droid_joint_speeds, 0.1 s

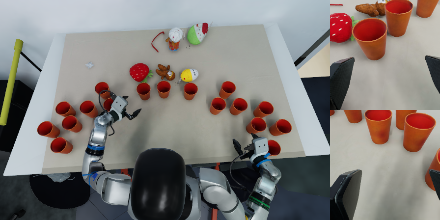R joints 36 -36 -51 -20 39 24 54, 157 -343 103, 88 17 -44, 20 -98 2, 82. L joints -20 50 5 -15 -27 43 -37, 354 117 109, 63 -65 -44, -74 -67 -6, 82. Camera 2 1 872, 38 -3 -93, -9 -100 0

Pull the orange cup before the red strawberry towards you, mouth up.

[0.06, 0.37, -0.44, 0.41, 0.09, -0.07, -0.15, 0.00, -0.97, -0.16, -0.55, 1.17, 0.28, -0.22, -0.29, 0.00]
